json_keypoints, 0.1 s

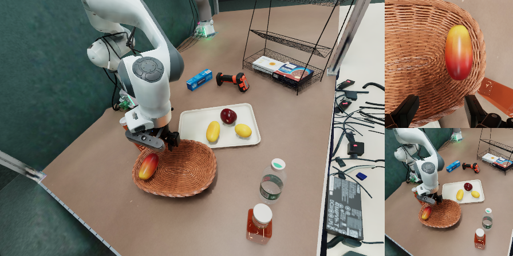R 430 -308 131, -30 -2 -95, -94 -16 30, 68. Camera 824 -542 635, -46 51 -73, 86 46 -21
{"arm": {"points": [466.9, -305.4, 245.6, 471.7, -301.2, 117.9, 389.1, -315.3, 144.7]}}

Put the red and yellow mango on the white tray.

{"arm": {"points": [456.1, -345.6, 241.5, 452.4, -346.2, 113.8, 372.1, -361.2, 146.4]}}
